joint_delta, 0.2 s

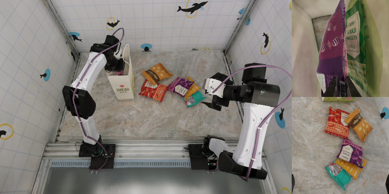R joints -13 60 91 -94 -39 -87, 182 -237 349, 49 53 -69, 87 -26 42, 96. L joints -17 110 110 -69 2 -10, 420 180 212, 33 -14 -93, -12 -99 11, 9. Camera -174 0 943, 49 3 -87, 1 -100 -3

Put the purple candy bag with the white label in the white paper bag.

L500516452608537490491
